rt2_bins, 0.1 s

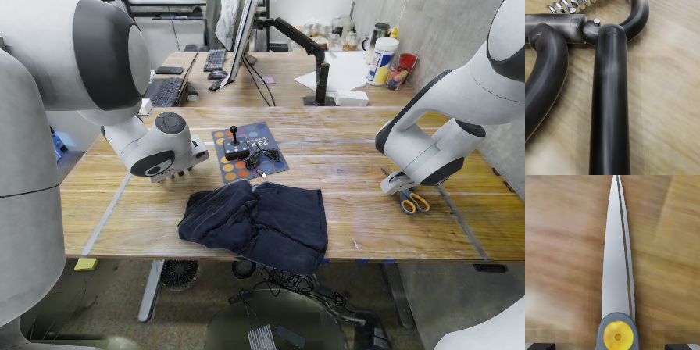R 517 -408 14, 19 7 -98, 31 -95 0, 54. L 599 317 15, 32 23 -92, 58 -81 0, 51. Camera 11 24 616, 69 1 -73, 0 -100 -2

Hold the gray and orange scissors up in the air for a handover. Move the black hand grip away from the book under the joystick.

0 128 128 128 128 128 128 78 128 128 128 128 128 128 89
